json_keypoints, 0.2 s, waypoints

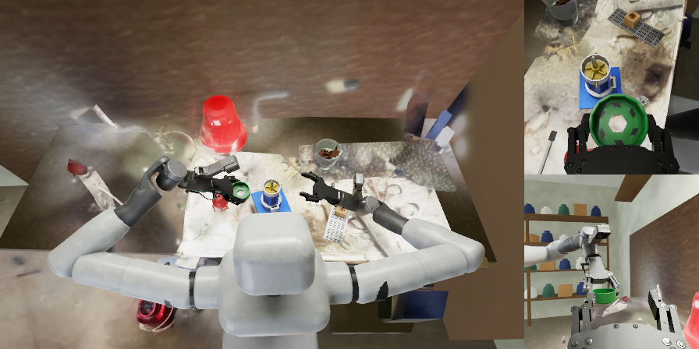R 329 -121 318, 17 89 42, 98 -18 0, 68. L 331 98 277, 16 -69 -71, -97 -23 0, 70. Camera -124 25 1135, 52 -1 -86, -3 -100 -1
{"right": {"points": [309.2, -228.5, 267.7, 285.9, -113.3, 317.8, 372.2, -129.2, 317.6]}, "left": {"points": [311.2, 180.5, 361.9, 287.1, 87.3, 277.3, 374.3, 108.0, 277.2]}}

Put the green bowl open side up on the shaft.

{"right": {"points": [310.6, -229.4, 268.4, 286.0, -113.9, 317.2, 372.7, -129.1, 317.5]}, "left": {"points": [326.8, 159.0, 362.6, 317.8, 70.8, 278.1, 365.4, 79.6, 277.7]}}
